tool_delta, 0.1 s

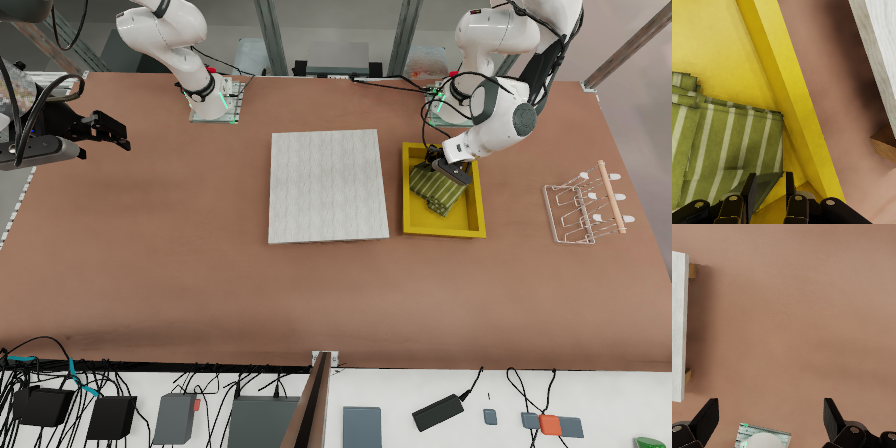R -485 479 325, -3 99 14, -98 1 -22, 88. L 333 807 487, -26 94 21, -85 -33 41, 28. Camera 936, 0 95 32, 100 0 0

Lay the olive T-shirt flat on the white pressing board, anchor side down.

L500502507499502502501
